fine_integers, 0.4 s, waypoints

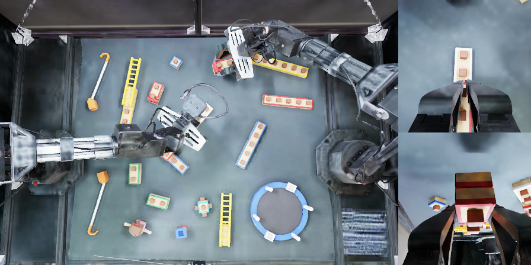R 287 -62 78, -10 48 -87, -97 -23 -2, 31. L 127 11 70, 41 -38 -83, -63 -78 4, 0. Camera 0 -7 853, 11 1 -99, 0 -100 -1
28668,-6191,7768,-21670,17032,5565,3057,12706,1143,7005,26475,-9147,7879,0

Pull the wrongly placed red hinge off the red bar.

31280,-7896,4615,-19981,18758,5212,0,12712,1096,7050,26479,-9146,7875,0
